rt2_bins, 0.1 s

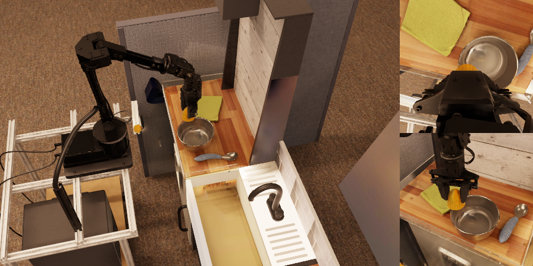R 242 21 103, -3 0 -100, 25 -97 -1, 29. Camera 78 -825 1038, 15 62 -77, 97 -23 0

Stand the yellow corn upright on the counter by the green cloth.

0 127 147 121 128 129 122 161
